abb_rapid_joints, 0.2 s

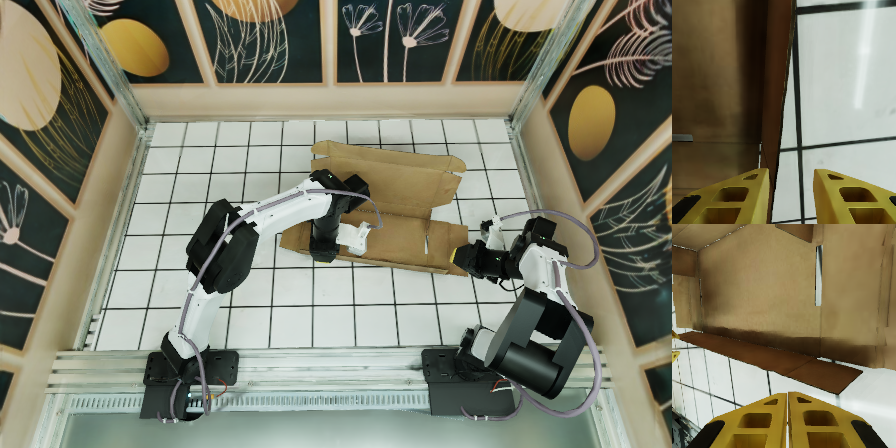R joints -28 71 36 -50 -47 -11, 220 -289 98, 41 60 -69, -11 -72 -69, 0. L joints -48 124 99 -71 0 46, 258 14 64, -8 7 -99, -99 7 9, 20. Camera -167 -8 963, 49 -1 -87, -1 -100 0
T_ROB_R: MoveAbsJ [-28.4,70.7,35.9,-50.0,-47.0,-11.1], vmax, fine, tool0;
T_ROB_R: g_MoveTo 0.0;
T_ROB_L: MoveAbsJ [-47.8,124.1,99.3,-71.4,0.5,45.9], vmax, fine, tool0;
T_ROB_L: g_MoveTo 20.3;

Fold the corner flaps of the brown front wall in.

T_ROB_R: MoveAbsJ [-29.6,61.4,24.9,-45.4,-45.4,-9.3], vmax, fine, tool0;
T_ROB_L: MoveAbsJ [-45.7,116.6,92.8,-63.0,5.9,38.8], vmax, fine, tool0;
T_ROB_L: g_MoveTo 20.2;
